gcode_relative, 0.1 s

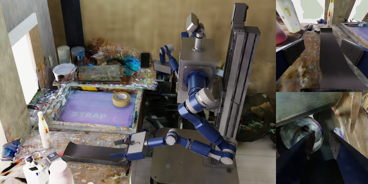R 194 -617 69, -9 -30 -95, -95 31 -1, 30. L 389 395 236, 93 -2 -36, -1 -100 1, 86. Camera 110 1492 1367, 12 -82 -56, -99 -14 0

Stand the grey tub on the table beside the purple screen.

T1 G91 G1 X0.7 Y1.3 Z-2.1 A0.2 B-0.1 C0.0 S28.8
